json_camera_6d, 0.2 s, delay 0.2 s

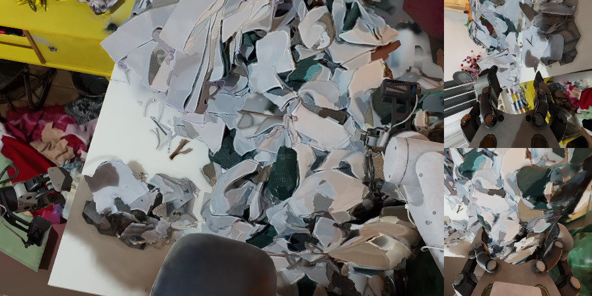R 338 -24 1145, 7 -21 98, 99 12 -4, 121. L -357 92 1267, 80 -15 58, -37 63 68, 69. Camera 1403, 0 -39 -92
{"right": {"position": [0.338, -0.024, 1.145], "rotation": [0.112, -0.970, -0.217, 0.991, 0.124, -0.044], "gripper": 0.121}, "left": {"position": [-0.357, 0.092, 1.267], "rotation": [0.468, 0.761, -0.450, -0.369, 0.630, 0.683], "gripper": 0.069}}

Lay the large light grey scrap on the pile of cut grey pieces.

{"done": true}
